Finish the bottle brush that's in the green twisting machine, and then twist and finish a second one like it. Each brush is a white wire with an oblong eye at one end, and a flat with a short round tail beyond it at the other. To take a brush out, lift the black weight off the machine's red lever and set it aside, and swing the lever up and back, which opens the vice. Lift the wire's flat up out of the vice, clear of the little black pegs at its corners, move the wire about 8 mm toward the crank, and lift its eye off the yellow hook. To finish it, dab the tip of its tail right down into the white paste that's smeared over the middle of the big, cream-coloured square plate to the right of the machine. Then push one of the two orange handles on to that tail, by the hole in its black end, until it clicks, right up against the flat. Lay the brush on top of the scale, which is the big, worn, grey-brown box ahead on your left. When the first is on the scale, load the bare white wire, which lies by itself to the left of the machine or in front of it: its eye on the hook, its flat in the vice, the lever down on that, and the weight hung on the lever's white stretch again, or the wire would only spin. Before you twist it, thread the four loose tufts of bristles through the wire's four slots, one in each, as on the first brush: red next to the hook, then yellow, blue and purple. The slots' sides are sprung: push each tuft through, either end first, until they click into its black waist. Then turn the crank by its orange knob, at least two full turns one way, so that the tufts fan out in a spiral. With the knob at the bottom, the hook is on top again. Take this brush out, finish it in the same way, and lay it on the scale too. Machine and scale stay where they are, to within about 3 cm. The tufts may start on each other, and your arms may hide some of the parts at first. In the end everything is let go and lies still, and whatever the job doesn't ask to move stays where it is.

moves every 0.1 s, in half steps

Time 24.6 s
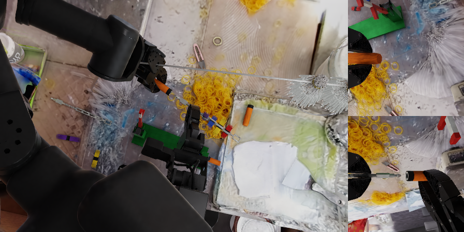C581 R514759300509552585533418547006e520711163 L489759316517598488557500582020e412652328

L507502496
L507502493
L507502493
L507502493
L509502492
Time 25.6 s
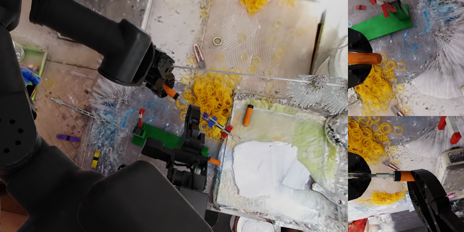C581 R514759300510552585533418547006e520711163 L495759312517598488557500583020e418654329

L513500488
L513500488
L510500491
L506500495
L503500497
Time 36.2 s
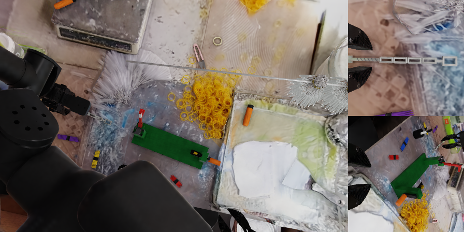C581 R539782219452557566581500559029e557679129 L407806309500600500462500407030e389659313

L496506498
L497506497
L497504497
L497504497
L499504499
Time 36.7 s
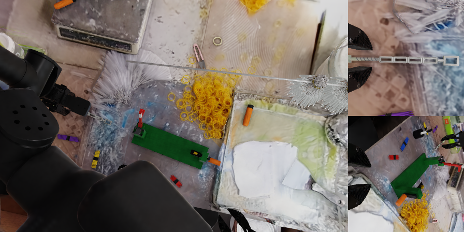C581 R539782219452557566581500559029e557679129 L406807309500600500462500407030e390660313

hold
hold
L497502497
L497504497
L499504499
hold
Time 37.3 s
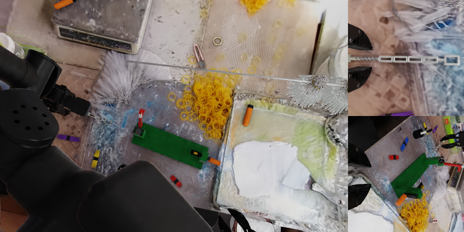C581 R539782219452557566581500559029e557679129 L406808308500600500462500407030e390660313

L500502500
hold
L500500500
hold
L500498500
L500496500
hold
L501498501500500500470
L501500501500500500470
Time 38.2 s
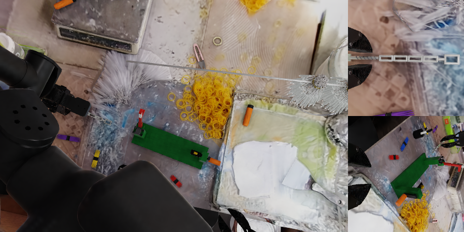C581 R539782219452557566581500559029e557679129 L406807308500600500462500407013e390660313

L501500501500500500479
L501500501500500500495
L501500501500500500495
L501500501500500500495
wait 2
L500492500
L500484500
L509460498
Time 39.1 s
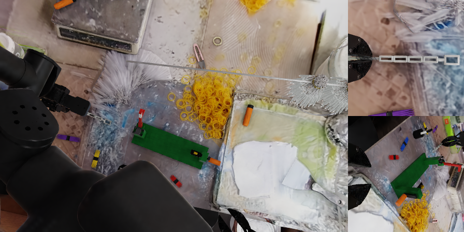C581 R539782219452557566581500559029e557679129 L406805308499600500462500407006e388657312

L514438495
L536408489
L550390484
L578384476
L589384471
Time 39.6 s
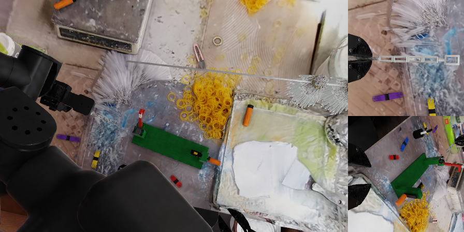C581 R539782219452557566581500559029e557679129 L416780304498600500462499407006e381644308

L608396462502500496495
L617410459501498499495
L633432453
L644448456
L648474458503502497495
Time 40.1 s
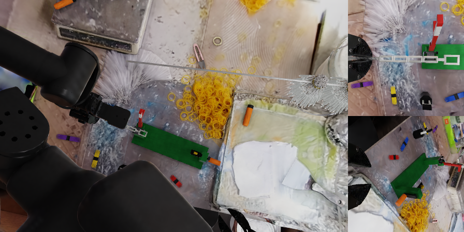C581 R539782219452557566581500559029e557679129 L444763292498600500465499406005e393652316

L652492457e661618565
L657522450e675628542
L660548439500500500495e679622516
L619564452
L577570469500498503495
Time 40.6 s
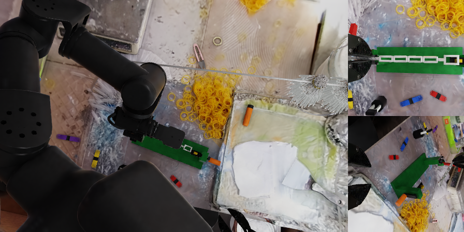C581 R539782219452557566581500559029e557679129 L477771282498600502465501406006e428675323

L545556478
L528542483
L509522492e526504498
L500508494e514496504
hold
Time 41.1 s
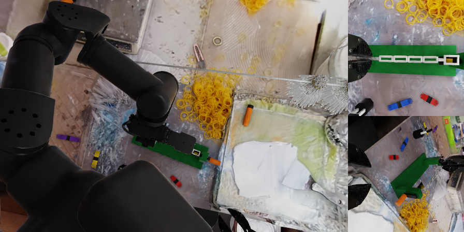C581 R539782219452557566581500559029e557679129 L483778279497600502465501406006e437680321

hold
hold
L499504499502500509495
L499508501505502514495
L503510506505502512495
L500508506504500507495
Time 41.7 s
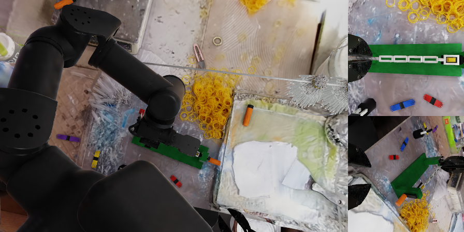C581 R539782219452557566581500559029e557679129 L483780279490599504465500406006e443681321

L497504503e522486507
L497502503e518480511
L496500504503502503495
L497502503501502504495
L496502501501500504495
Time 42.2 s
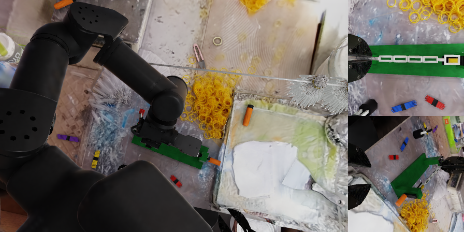C581 R539782219452557566581500559029e557679129 L482780280488599505464500407006e446679321

L496502501
L494502503501500504495
L491502502e514486506
L490500504e510484508
L488498505
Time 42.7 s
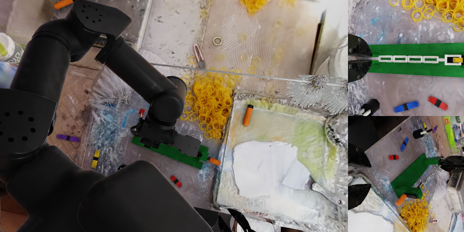C581 R539782219452557566581500559029e557679129 L481780280486599506465500407006e448677322

L493498504
L497498503
L497498503
L497498503
L497498503
L497498503
hold
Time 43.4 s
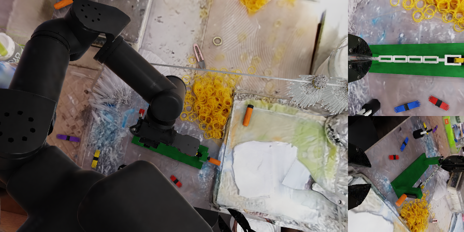C581 R539782219452557566581500559029e557679129 L480780280486599505465500406006e447677323

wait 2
L499502501
L499504501499500499495
L499510501497500494495
L499514501498500491495
L499516499496500490495
L499516499496498490495
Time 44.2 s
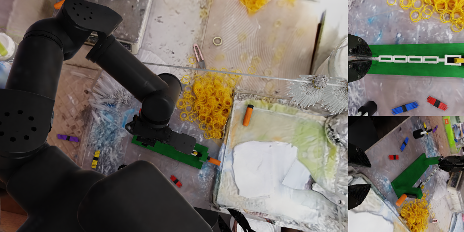C581 R539782219452557566581500559029e557679129 L480783280492600503464500407006e443677323

L500512497498498491495
L501508499497500494495
L501504501
hold
hold
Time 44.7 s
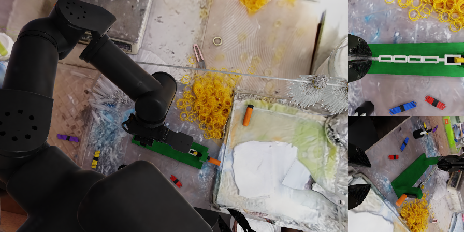C581 R539782219452557566581500559029e557679129 L480784280495600501464500407005e439677323

hold
L503500500501500499515
L503500500501500499515
L501500499500500500512
L500500497500500500505
L501492499
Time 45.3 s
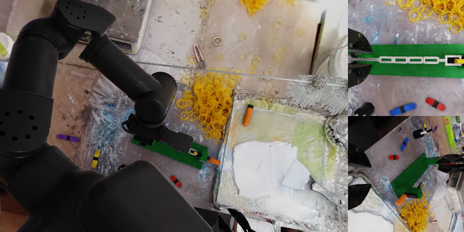C581 R539782219452557566581500559029e557679129 L480784281495600502464500407019e439677323

L503486497
L504468499499504499500
L507454502501510499500
L507442505503526497505
L507438505504540496505
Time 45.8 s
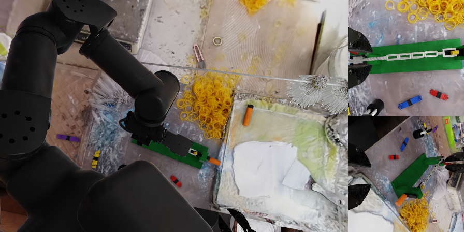C581 R539782219452557566581500559029e557679129 L480774281496600504453501412021e441672325

L507436507507558496500
L505438509509570498500
L504438513510574496500e557430521
L501438516511576498500e563408522
L493440525513578502500
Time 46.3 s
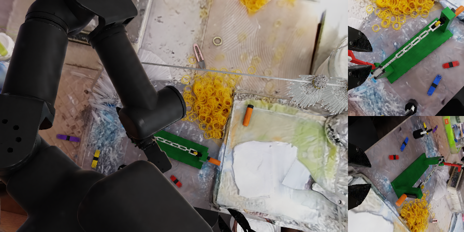C581 R539782219452557566581500559029e557679129 L480760284502599512410507457024e454657329

L490444531514576504500
L484452542515576505500
L479462548518576508500e601340457
L474476555519566509500e595374444
L476488554518556508500
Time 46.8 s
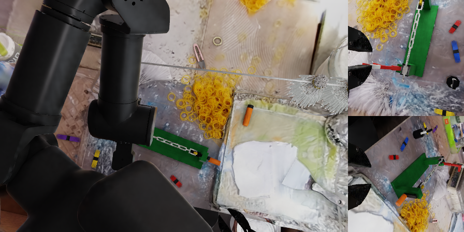C581 R539782219452557566581500559029e557679129 L478751292510597521402505520024e474626323

L480496540512538508500
L485502525508526506500
L495502512504512502500e507498493
L497500506e494502505
L494500500
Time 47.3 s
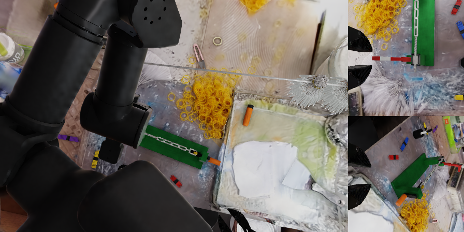C581 R539782219452557566581500559029e557679129 L476751297510596524406501535024e481621318

L497500497
hold
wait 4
L500508500
L501516499
L503528500501500501500
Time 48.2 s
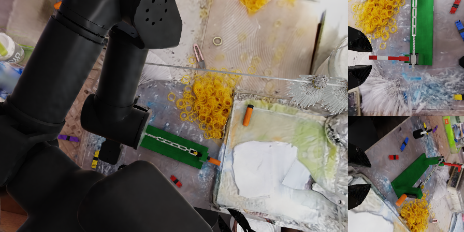C581 R539782219452557566581500559029e557679129 L476753297510597524406501535024e481624318

L504534502
L504526502501502501489e491532514
L503516503500502500489e482522516
L497508503500498500486
L498504504500498500491
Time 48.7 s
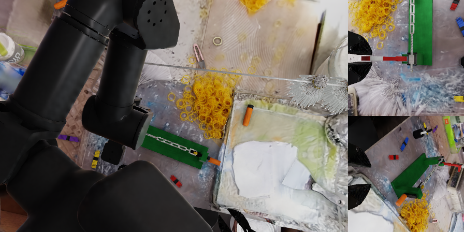C581 R539782219452557566581500559029e557679129 L476758297509597524407500536010e480630320

L501502501500500500495
hold
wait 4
L499498496
L498498491499500501500
L491496475494500503500
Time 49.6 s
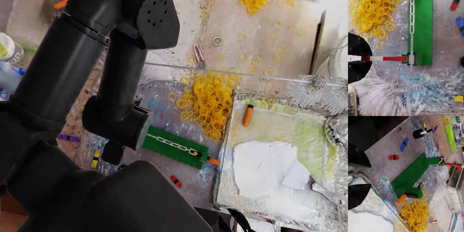C581 R539782219452557566581500559029e557679129 L476758296509597524406500535008e480630320

L486492464490500504500
L479494444484500506500e479504513
L475498434481500506500e479514516
L471508423478500506500
L470516422480500507500
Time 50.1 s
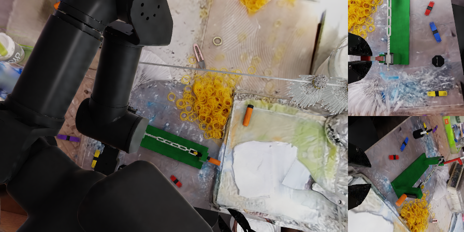C581 R539782219452557566581500559029e557679129 L471758282504599511406500535008e477633322

L471528426480500507500
L473538428480500507500
L478548439480500507500
L479554444480500507500e484556506
L484558458483500508500e477554510
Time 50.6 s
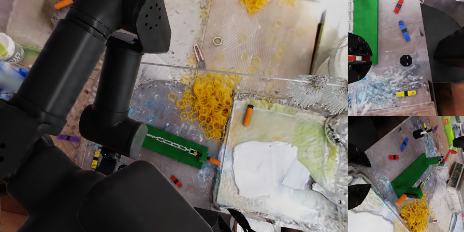C581 R539782219452557566581500559029e557679129 L465769266497600493407500536008e476644323

L485560462484500506500
L489550475486500505500
L492542483487500504500e475530509
L495534488491500502500e470528511
L495530491493498504500
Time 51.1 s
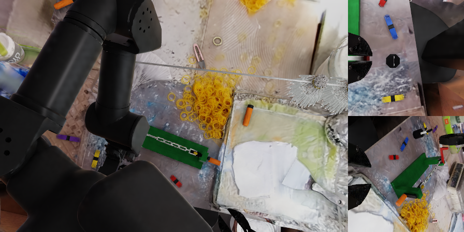C581 R539782219452557566581500559029e557679129 L463781262494598483407500536008e471653325

L496522493494500503500
L497514494
L497506494e480510507
L496502496e480508507
L497502497
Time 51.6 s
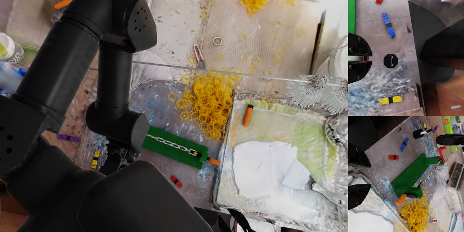C581 R539782219452557566581500559029e557679129 L463783261493598482407500536008e468655325

hold
hold
L499500499499500501522
L499500499499500501522
L500500500500498500517
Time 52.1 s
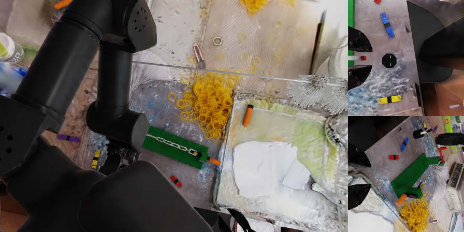C581 R539782219452557566581500559029e557679129 L463783261493598481407500536026e468655325

L501500501500498500506e488502505
L500492500
L501486501
L504474504
L503466506
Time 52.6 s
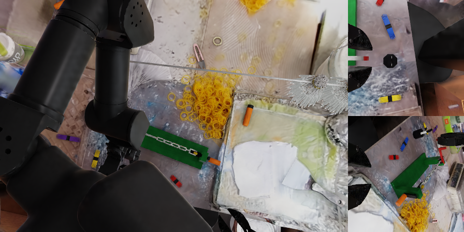C581 R539782219452557566581500559029e557679129 L463780261493598480406500535029e466654326

L497476497e481490509
L489490488e483512505
L485514471500498500513
L479530462500500500513
L483532467500500500509
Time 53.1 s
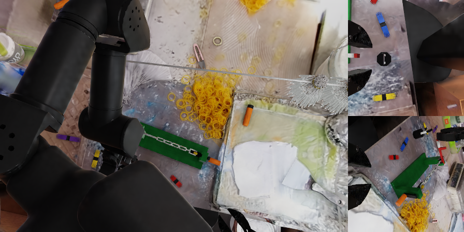C581 R539782219452557566581500559029e557679129 L460781257493598482406500535039e465658326

L487528474
L496516487
L500504494e490510501
Le490502504
hold
